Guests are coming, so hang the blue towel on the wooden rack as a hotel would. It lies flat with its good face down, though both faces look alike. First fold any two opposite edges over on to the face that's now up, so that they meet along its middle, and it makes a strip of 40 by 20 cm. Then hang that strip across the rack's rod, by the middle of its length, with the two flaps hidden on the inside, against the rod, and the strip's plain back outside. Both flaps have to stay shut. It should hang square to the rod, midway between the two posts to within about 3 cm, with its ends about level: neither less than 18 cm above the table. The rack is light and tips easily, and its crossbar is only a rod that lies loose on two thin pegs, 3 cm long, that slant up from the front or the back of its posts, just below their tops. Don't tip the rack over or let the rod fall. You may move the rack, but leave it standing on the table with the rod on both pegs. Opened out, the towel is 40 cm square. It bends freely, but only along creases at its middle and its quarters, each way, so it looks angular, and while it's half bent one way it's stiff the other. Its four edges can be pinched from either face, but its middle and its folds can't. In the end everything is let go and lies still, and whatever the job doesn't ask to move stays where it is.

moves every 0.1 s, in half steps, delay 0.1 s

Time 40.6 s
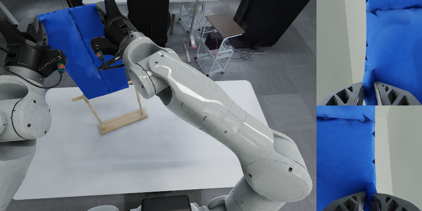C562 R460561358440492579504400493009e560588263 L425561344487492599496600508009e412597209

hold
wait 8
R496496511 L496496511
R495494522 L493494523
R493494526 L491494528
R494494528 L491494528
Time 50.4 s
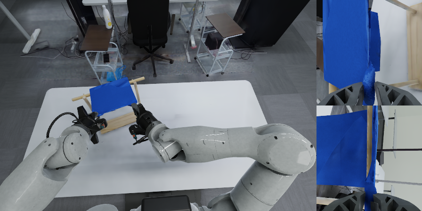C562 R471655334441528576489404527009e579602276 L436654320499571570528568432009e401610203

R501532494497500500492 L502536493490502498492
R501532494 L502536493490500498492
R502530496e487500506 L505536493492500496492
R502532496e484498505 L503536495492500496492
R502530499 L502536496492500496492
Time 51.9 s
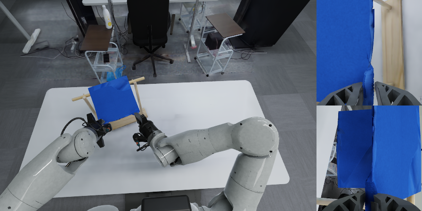C562 R471677334441525576490403524009e570611286 L436676321502579562531558425009e398611211

R497532503504500502492 L500534500
R497532505 L500534503
R498534507504500502492 L500534503
R498530507505500503492 L500532503
R498534507504502502492 L500534503
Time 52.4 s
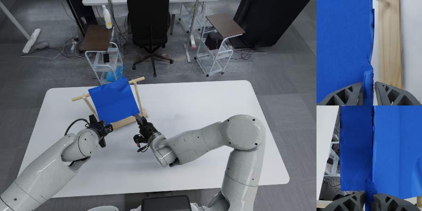C562 R470684336440520577493402519009e566618291 L435683322502579561531558424009e397612215

R498532507503502500492e477522513 L501534504
R496530508504500502492e477520513 L499532506503500500492
R494528512507500502492 L498530510507502502492
R494530512504500502492 L498532507507502502492
R496528511504500502492 L499530506506500501492
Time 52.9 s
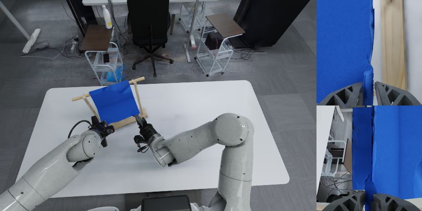C562 R469691339440514579495401514009e561625295 L434690325501576565529562427009e395614218

R496524508 L499526506506500501492
R496522508503500500492 L498524504504500502492
R496520508504500502492 L498522504504500502492
R498514504 L500516500
R498512504e482500499 L500516500503500500492
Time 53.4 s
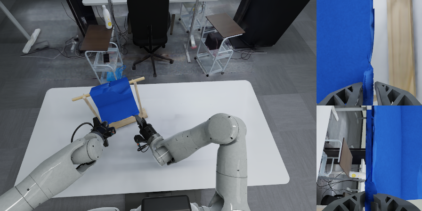C562 R468695341440510579496401510009e558630297 L433695327499572569528567431009e393618221

R496510508503500500492e477498500 L499514506506500501492
R496510508 L499516506506500501492
R497512505501500502492 L500514503504500502492
R497512505 L500514503504500502492
R497510505501500502492 L501512502504500502492
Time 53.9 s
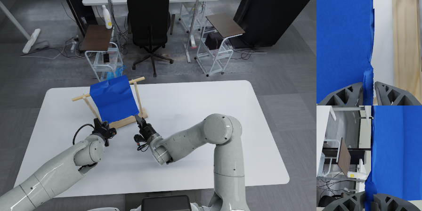C562 R468698343440508579497400508009e555631298 L432697329498568573526571435009e391620222

R498508504 L501512502504500502492
R498508504e482500499 L501512502
R498508504503500500492e480498498 L500512500503500500492
R497504505 L500508503
R498508504 L500510500503500500492
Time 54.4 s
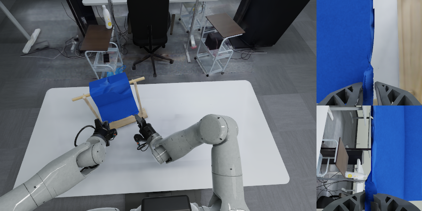C562 R467699344440506579498400506009e552633298 L431699330496565576525575438009e390622224

R498506504 L501510502
R498506504 L500510500503500500492e501496507
R498506504501500502492 L498510501e503496507
R497508503 L498510501503500500492
R498508504e483500498 L500510503503500500492
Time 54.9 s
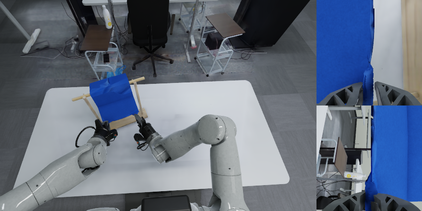C562 R467700345439505579499400505009e551634298 L431700331495561579524577441009e390623225

R498506504500500500492e483498498 L500510503503500500492
R498504504 L498510501503500500492
L500506500
L502506499
L502504499
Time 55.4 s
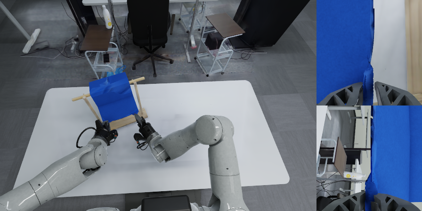C562 R466701346439504580499400504009e549634298 L431701332495559581523579444009e389624226

L500504497
L500504497
L500504497
L502504499
hold
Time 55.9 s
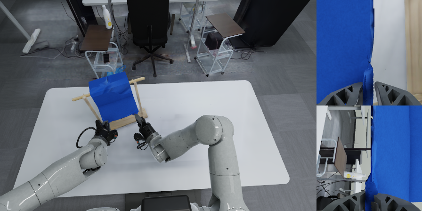C562 R466702346439504580499400504009e549634298 L431701332495559581523579443009e389624226

hold
hold
hold
hold
hold
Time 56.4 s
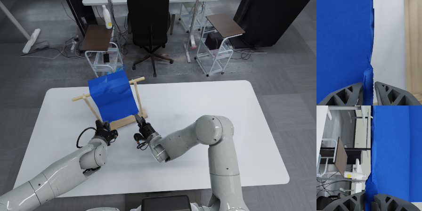C562 R466702346440504580499400504009e549634298 L431701332495559580523579443009e389624226

hold
hold
R498500501 L500500500508500504492
R498502501 L498502501516500507492
R498502504 L498504501519500508492
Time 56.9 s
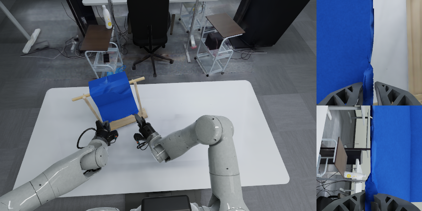C562 R466702346440504580499400504009e549634298 L431701332494556583522582446009e389626227

R498504504 L500504503519500508492
R498502504 L500504503518500509492
R498502504 L501504502516500507492e494522515
R499502506 L501502502518500506492e495522517
R499502506e485496497 L500502503519502508492
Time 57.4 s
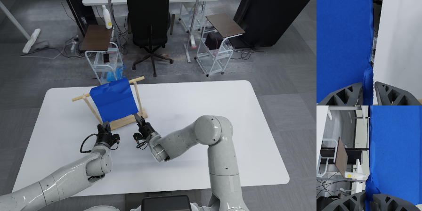C562 R466702347440505580499400505009e548635298 L430702333490541591516591461009e387633229

R501502504e482496497 L500502503519502508492
R498500504 L498502504519500508492
R498500504 L499502506519500508492
R498502504 L499502506519500508492
R498502504 L498502504519500508492e503518536
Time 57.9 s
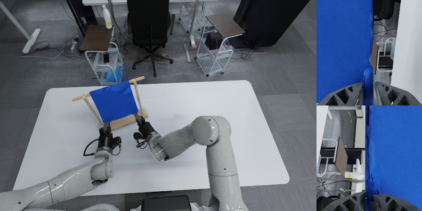C562 R465703348440504580499400505009e546634298 L430703334488524596509597477009e385642233

R498502504 L498502504520500509492e507514541
R501504504 L499502506520500509492
R501504504 L501504504516500507492
R501504504e487498497 L501502504509502505492
Re487498497
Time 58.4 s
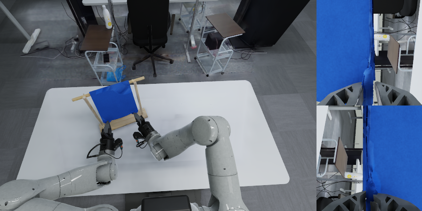C562 R465703349439505579499400505009e546634298 L430703334487508599503600492009e386646241

L501494502
L501494502
L501494502
L501496502
L501496502
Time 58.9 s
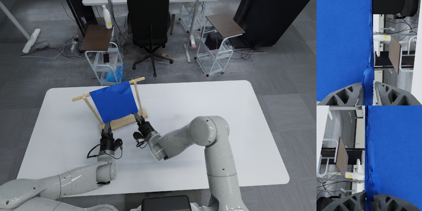C562 R465704349439505579499400505009e545634298 L430704334487507599502600493009e387646241

hold
hold
hold
hold
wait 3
R500500500503500500532 L500498500500500500532
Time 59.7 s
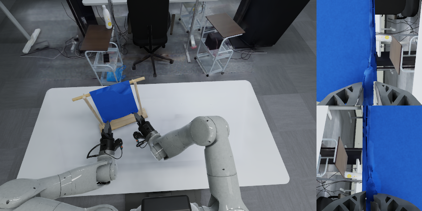C562 R465703349439504579499400504009e545634298 L430703334487507599502600493009e387646241

R500500500503500500532 L500500500500500500532
R500504497500500500523 L500502500499500498523
R500502497500500500505 L499502498499498498505
hold
hold
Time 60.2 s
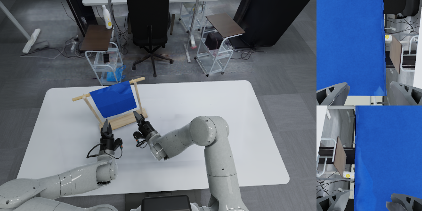C562 R465703349440503580499400503040e545634298 L430703335487507599502600493040e387646241

hold
R523482484500494500500 L490482472500510500500
R546464468500490500500 L482462445500522500500
R560452467500490500500 L471454429499524498500e528352465
R559452465500488500500 L464444421500528500500e556314493
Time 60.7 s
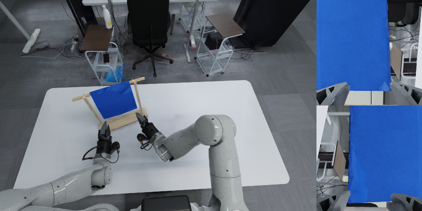C562 R471699344435504576499400504040e550628296 L430700329496507600503600493040e387639233

R560452467502490499500e578450478 L447440412500524503500e574318489
R562452468502490499500e584456473 L441442414499520506500e575356478
R559456471498492501500 L456456430499518506500
R554458474500492500500 L466464442498516504500
R530474486 L475482469498508504500e522468477
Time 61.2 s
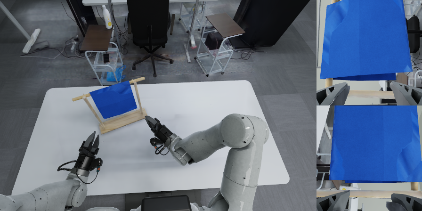C562 R484688334427504568499400504040e566617291 L423686311520506598501600494040e400607231

R513490500e519496492 L485496491e501494476
Re513504500 L494498499
hold
hold
hold
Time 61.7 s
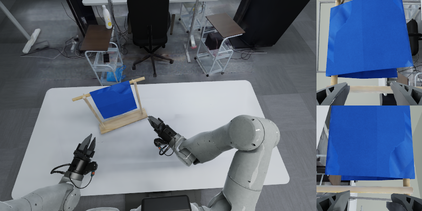C562 R487686334427504568498400503040e570613288 L421685308522507597500600493040e403604229

hold
hold
hold
hold
hold
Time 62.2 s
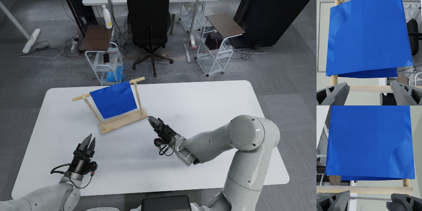C562 R487686333427504568498400503040e570613288 L421685308522507597500600493040e403604229

hold
hold
hold
hold
hold
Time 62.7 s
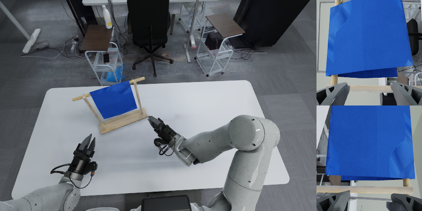C562 R487686333427504568498400503040e570613288 L420685308522507597500600493040e403604229

done
